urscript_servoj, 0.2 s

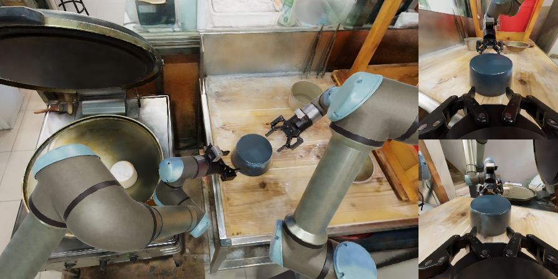R joints 53 -55 98 -82 -58 24, 494 -435 45, -21 82 -53, 97 25 0, 79. L joints 29 -38 99 -209 -102 -172, 450 -252 40, 21 -82 -53, -97 -24 0, 80. Camera 6 1 940, 52 -17 -83, -25 -97 5
servoj([0.9282, -0.9669, 1.7189, -1.4378, -1.0201, 0.4220]) # right
rq_move(25) # right
servoj([0.4984, -0.6592, 1.7249, -3.6444, -1.7834, -2.9949]) # left
rq_move(23) # left

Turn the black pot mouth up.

servoj([0.9331, -0.9652, 1.7324, -1.4534, -1.0153, 0.4258]) # right
rq_move(23) # right
servoj([0.4941, -0.6459, 1.7089, -3.6385, -1.7814, -2.9961]) # left
